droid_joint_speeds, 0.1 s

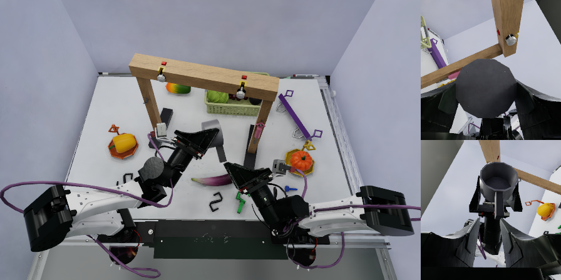R joints 83 58 9 82 46 55, 132 -44 286, 78 50 38, 41 4 -91, 34. L joints -60 64 27 55 -26 -65, 224 10 312, 80 -52 29, -39 -9 92, 78. Camera -172 21 944, 51 -1 -86, 0 -100 1

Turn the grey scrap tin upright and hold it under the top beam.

[-0.06, 0.05, 0.04, 0.00, -0.04, 0.05, 0.63, 0.03, -0.01, -0.01, 0.00, 0.03, -0.03, 0.60]
